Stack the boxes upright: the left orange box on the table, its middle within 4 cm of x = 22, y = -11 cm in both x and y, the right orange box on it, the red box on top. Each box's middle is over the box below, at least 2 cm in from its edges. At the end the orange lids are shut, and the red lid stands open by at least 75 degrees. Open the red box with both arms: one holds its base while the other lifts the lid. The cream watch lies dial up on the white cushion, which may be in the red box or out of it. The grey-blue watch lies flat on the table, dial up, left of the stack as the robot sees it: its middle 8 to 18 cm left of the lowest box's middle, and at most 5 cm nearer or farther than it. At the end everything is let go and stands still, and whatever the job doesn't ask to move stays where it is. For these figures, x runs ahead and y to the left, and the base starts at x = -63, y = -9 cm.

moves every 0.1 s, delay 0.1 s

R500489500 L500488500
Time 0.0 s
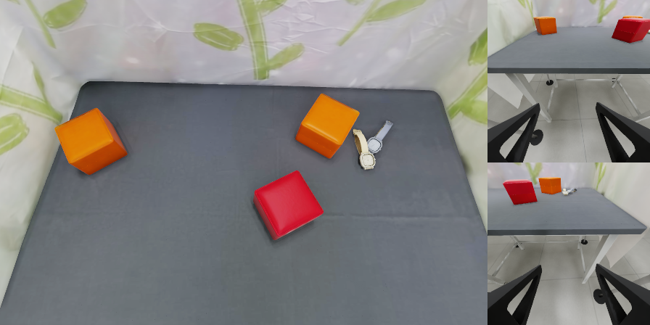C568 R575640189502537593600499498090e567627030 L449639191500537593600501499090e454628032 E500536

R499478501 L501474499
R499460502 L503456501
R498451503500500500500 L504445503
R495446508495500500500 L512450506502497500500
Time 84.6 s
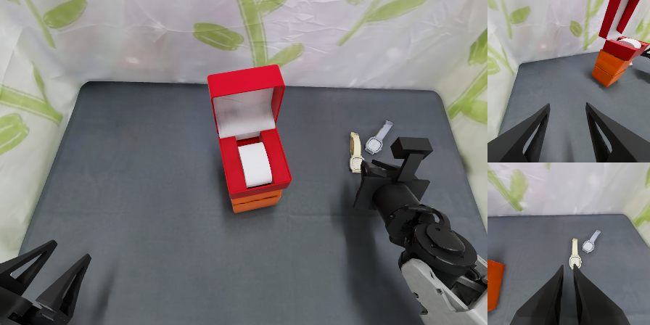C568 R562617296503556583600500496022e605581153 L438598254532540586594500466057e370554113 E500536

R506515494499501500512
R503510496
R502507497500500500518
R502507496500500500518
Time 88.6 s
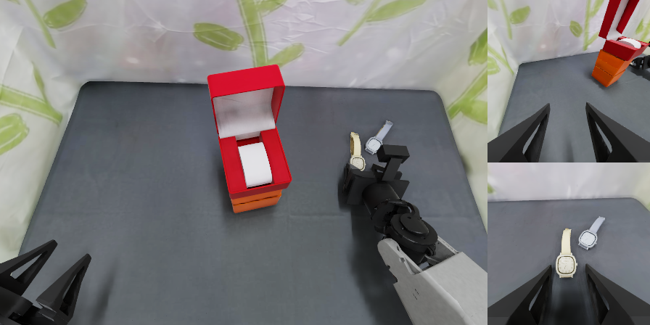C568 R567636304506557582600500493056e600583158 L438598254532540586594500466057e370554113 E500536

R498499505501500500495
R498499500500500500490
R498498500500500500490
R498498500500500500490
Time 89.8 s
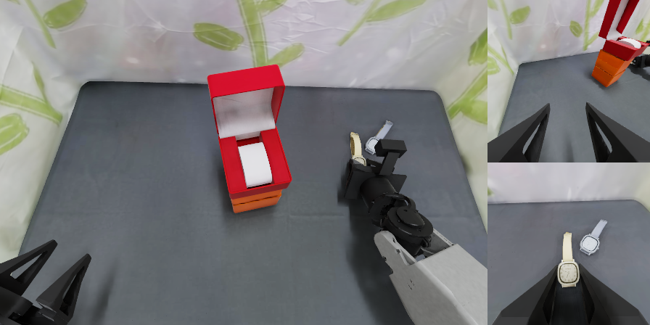C568 R566634306505557582600500493034e599584160 L438598254532540586594500466057e370554113 E500536

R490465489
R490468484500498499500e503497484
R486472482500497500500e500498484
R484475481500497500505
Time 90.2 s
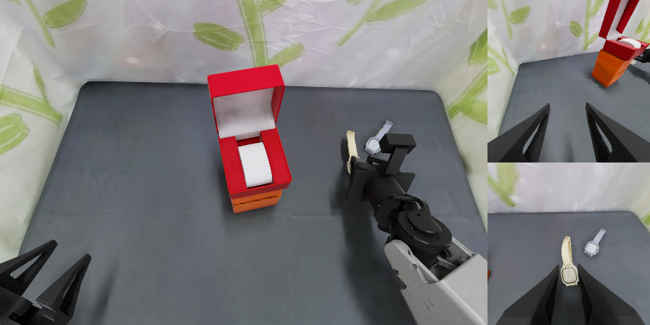C568 R561622301503556583600500496029e600583156 L438598254532540586594500466057e370554113 E500536

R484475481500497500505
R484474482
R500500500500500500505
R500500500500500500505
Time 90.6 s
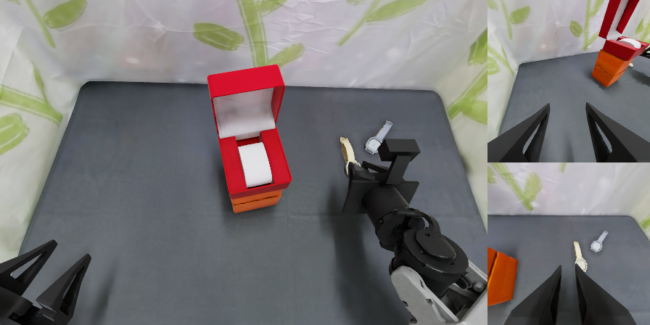C568 R554613295499556583600501500022e601583151 L438598254532540586594500466057e370554113 E500536

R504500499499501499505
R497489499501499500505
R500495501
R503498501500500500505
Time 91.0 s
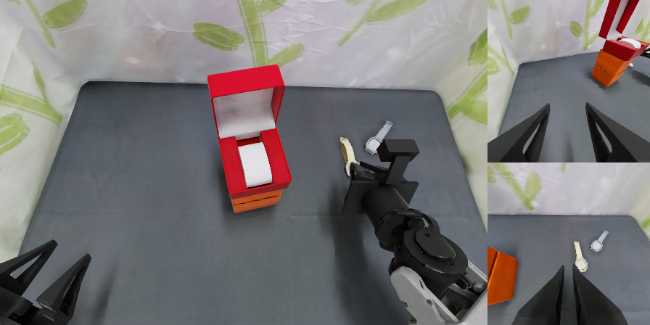C568 R554613295500556583600500500014e601583151 L438598254532540586594500466057e370554113 E500536

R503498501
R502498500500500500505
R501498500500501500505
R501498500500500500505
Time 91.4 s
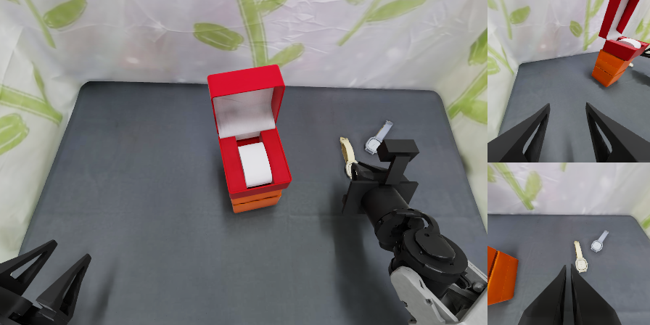C568 R554614295499556583600500500007e601583151 L438598254532540586594500466057e370554113 E500536

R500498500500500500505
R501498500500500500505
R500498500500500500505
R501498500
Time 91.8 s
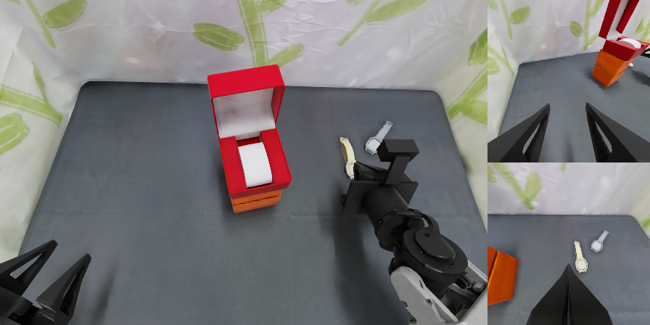C568 R554614295499556583600500500000e601583151 L438598254532540586594500466057e370554113 E500536

R500498500
hold
R506506501500498500540
R511515502500496500540
R518523502500494499540
R520525501500494498525
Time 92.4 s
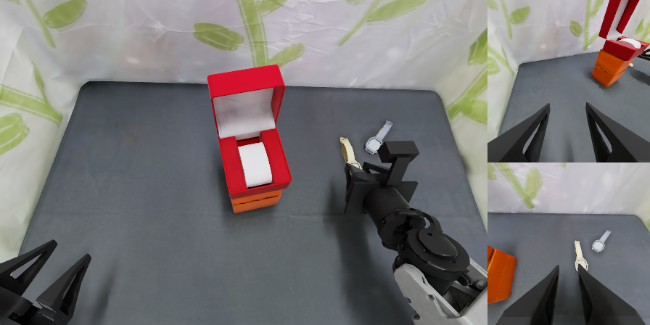C568 R556617296495556583600502504038e603581152 L438598254532540586594500466057e370554113 E500536

R520525501500494498512
R517526501500493499500
R511516500499496499500
R509512505499498498500
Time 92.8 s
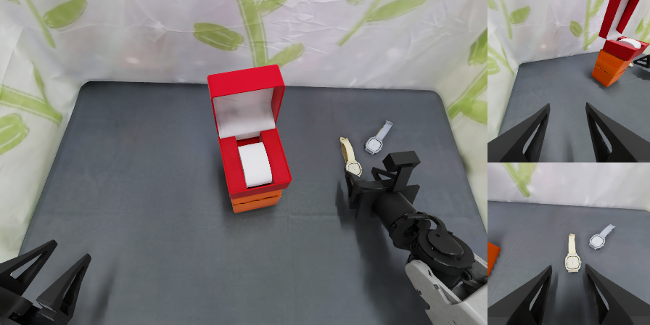C568 R563628296489556582599502513055e609578152 L438598254532540586594500466057e370554113 E500536

R503510510
R501509509
R500507508
R497506508501499500500
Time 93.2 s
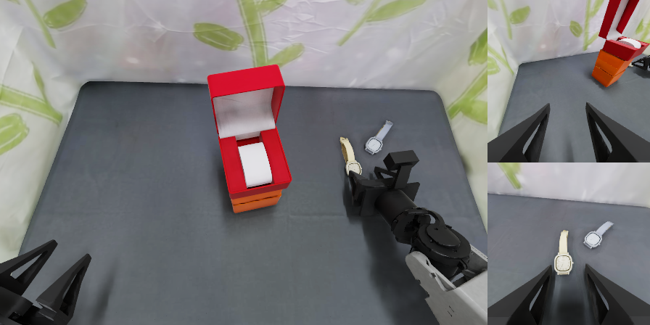C568 R566632299489557581599500514055e610578155 L438598254532540586594500466057e370554113 E500536

R495505509
R498504508
R498501504
R497501504
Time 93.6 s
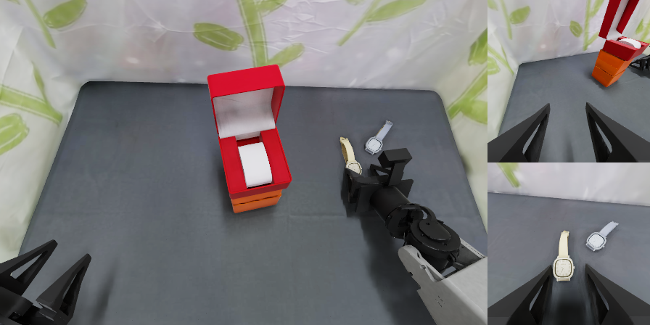C568 R566635301488556582599500514055e608578157 L438598254532540586594500466057e370554113 E500536

R496502505
R496503507
R497501506
R498500503
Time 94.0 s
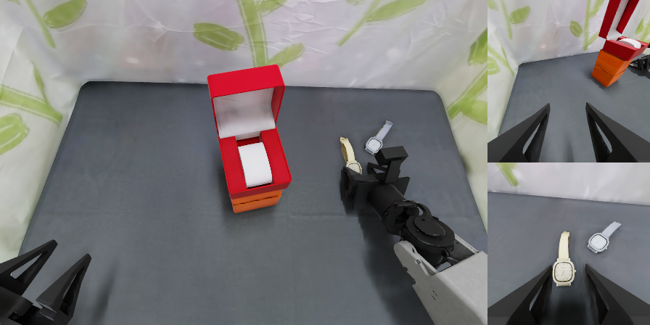C568 R565636303488556582599500514055e607579159 L438598254532540586594500466057e370554113 E500536

R498499501
R497499500
R497499500
R498499500
hold
